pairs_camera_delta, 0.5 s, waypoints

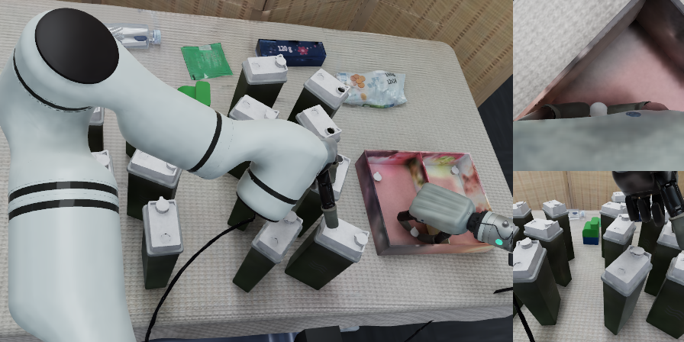R 329 129 1028, -32 64 69, -79 -59 18, 17, tips -12 99 115, -29 114 143, -31 81 89, -41 86 70, -56 84 59. L 113 44 762, 38 76 53, 10 -60 79, 93, tips -11 71 140, -1 152 148, 13 80 96, 28 85 79, 41 88 64. Camera 853, 25 -49 -83

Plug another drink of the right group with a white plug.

R: position x=+8 y=-16 z=-30 grip=-14 thumb thumb_x=+0 thumb_y=+0 thumb_z=+0 little little_x=+0 little_y=+0 little_z=+0 | L: position x=-3 y=+3 z=+4 rotation rx=-0.1 ry=+0.0 rz=-0.1 grip=+1 index index_x=+0 index_y=+1 index_z=+0 little little_x=+0 little_y=+0 little_z=+0
